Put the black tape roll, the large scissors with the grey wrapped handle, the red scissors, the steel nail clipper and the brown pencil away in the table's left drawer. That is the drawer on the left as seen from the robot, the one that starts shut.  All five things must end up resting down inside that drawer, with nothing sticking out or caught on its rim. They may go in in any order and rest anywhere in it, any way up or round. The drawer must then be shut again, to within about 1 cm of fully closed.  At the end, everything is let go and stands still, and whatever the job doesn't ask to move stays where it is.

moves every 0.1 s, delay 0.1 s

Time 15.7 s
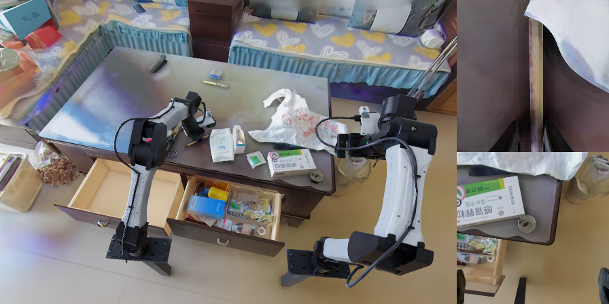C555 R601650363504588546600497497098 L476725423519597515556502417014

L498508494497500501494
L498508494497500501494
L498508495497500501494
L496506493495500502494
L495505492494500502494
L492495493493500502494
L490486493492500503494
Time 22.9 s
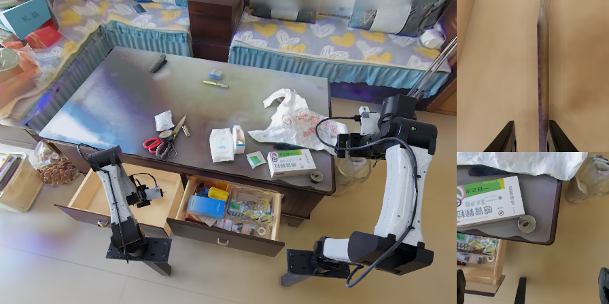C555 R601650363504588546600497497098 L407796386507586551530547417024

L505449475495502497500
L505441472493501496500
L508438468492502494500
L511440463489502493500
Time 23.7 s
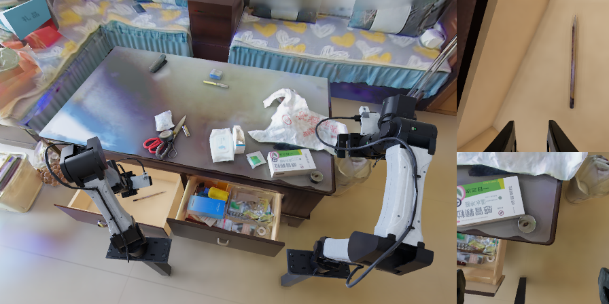C555 R601650363504588546600497497098 L405750380505585553529549418024

L519443447485501488500
L518444449485500488500
L515442466487493488500
L511439484490487490500
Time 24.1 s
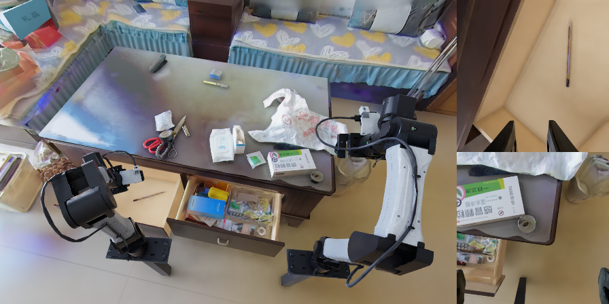C555 R601650363504588546600497497098 L404725372505585552531548418024

L516455506490473486516
L521473520489459482516
L531495532486454478522
L532506539484450478514
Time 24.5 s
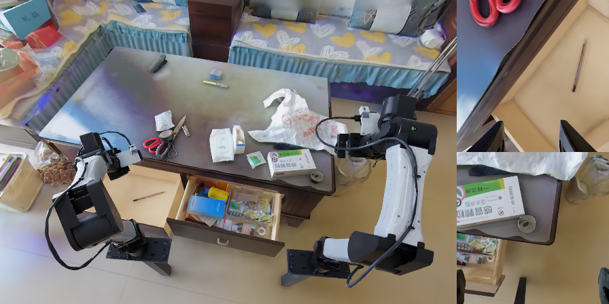C555 R601650363504588546600497497098 L409706379503585553551545426043

L532513543482450479521
L532512544482450481514
L532511544482450483521
L532511543482451484515
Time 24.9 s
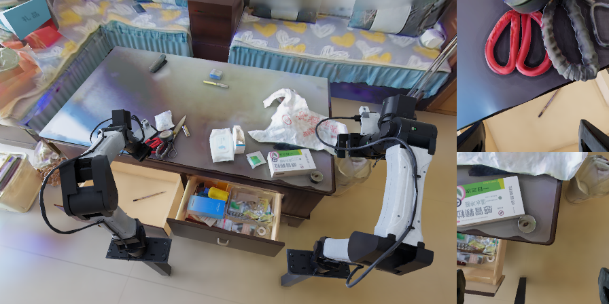C555 R601650363504588546600497497098 L423705397502590543583523449071

L531512542483455486520
L530513540483459487513
L521513532487470492511
L514514524490481495505
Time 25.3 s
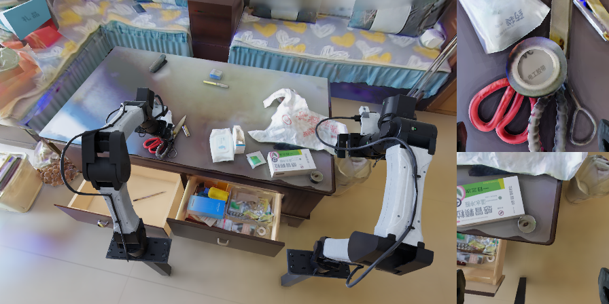C555 R601650363504588546600497497098 L436704417503593537598504482095

L504516506490489499500
L498518497490493501500
L496519492491495502500
L496519493492497503500
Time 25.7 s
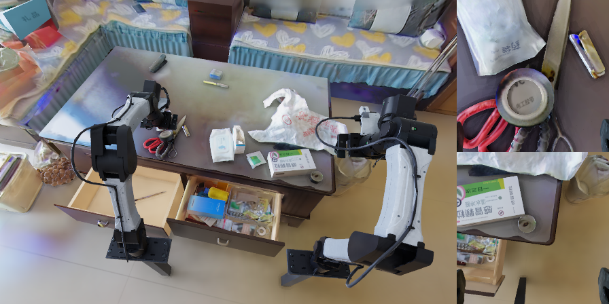C555 R601650363504588546600497497098 L439703422504594535600499493098

L496519494492498503500
L496519494493499503500
L497516495494499503500
L498509497496499502500
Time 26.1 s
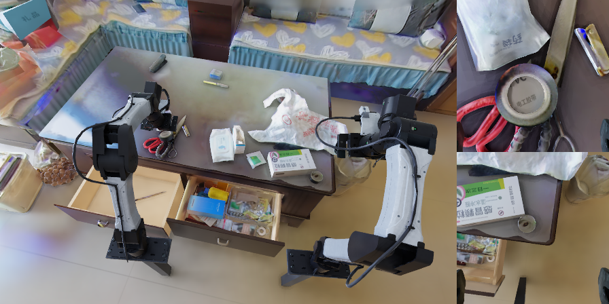C555 R601650363504588546600497497098 L438706422502595532600500495098

L499503499
L500500500
hold
hold
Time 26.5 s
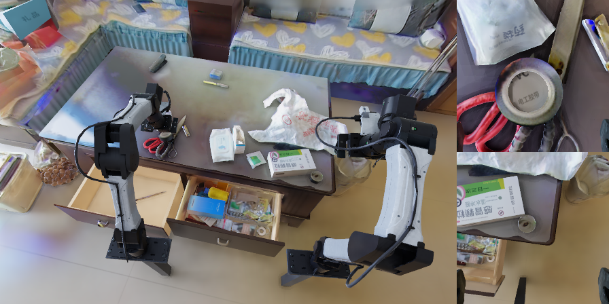C555 R601650363504588546600497497098 L438708421500596529600501495098

hold
L501504506502503500500
L501508510503506500500
L500520515503508500500
L499530519503509500500
L498533518503507499500
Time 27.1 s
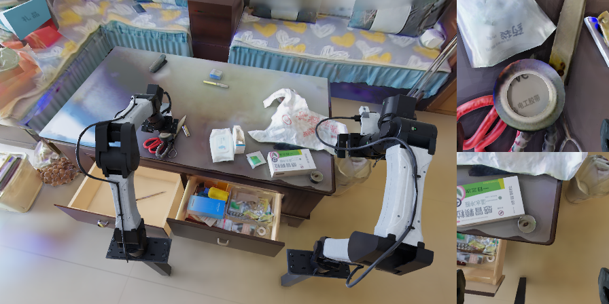C555 R601650363504588546600497497098 L438711422500596528600502493098

L498530513503504499500
L499521508503503499500
L499517502502503498500
L498513501
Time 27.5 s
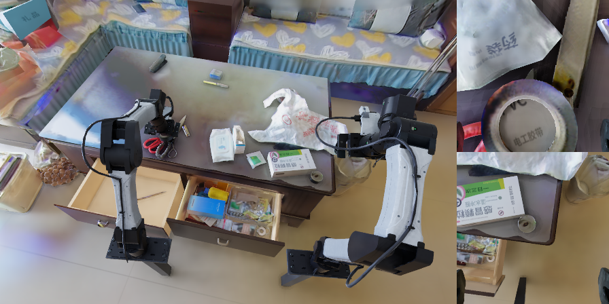C555 R601650363504588546600497497098 L438718424500596528599503490098

L499511500
L499509501
L499509501
L499509500
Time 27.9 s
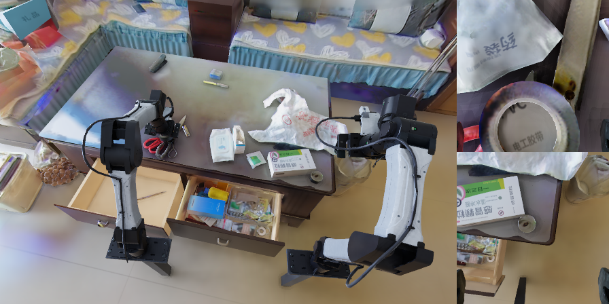C555 R601650363504588546600497497098 L438719424500596528599503490098

L499510500
L499508500
L499505501
L499501502
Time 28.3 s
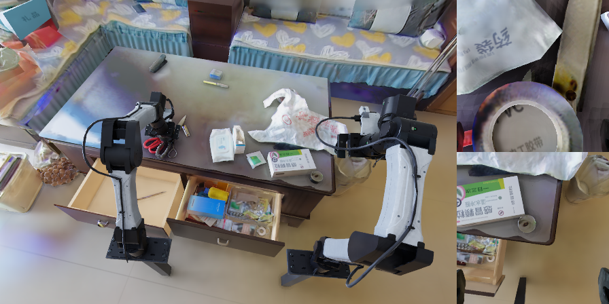C555 R601650363504588546600497497098 L438721424502596528599502488098

hold
hold
hold
hold
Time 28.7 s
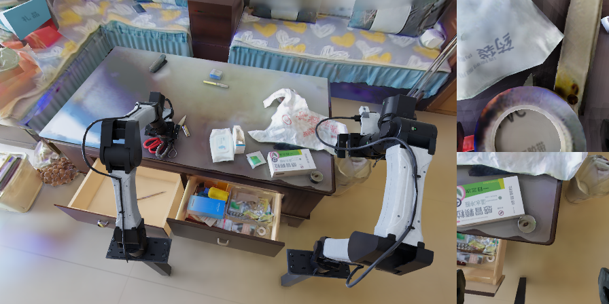C555 R601650363504588546600497497098 L438721425503596529599501487098

hold
L499500499499499501460
L499500499499499501460
L499500499499499501462
L499500499499499501474
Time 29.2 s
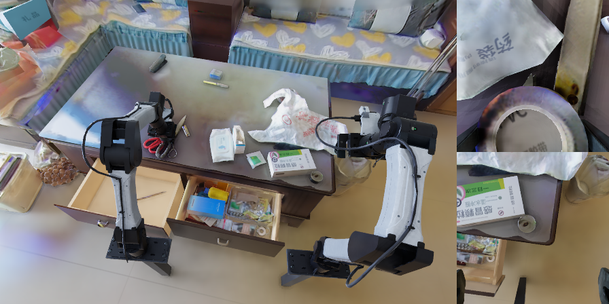C555 R601650363504588546600497497098 L438721425503596529599501487067

L499500499499499501474
L499500499499500501474
L499497495497500501490
L499495491495500501490
L500477494497501500490
L501459498499502500490
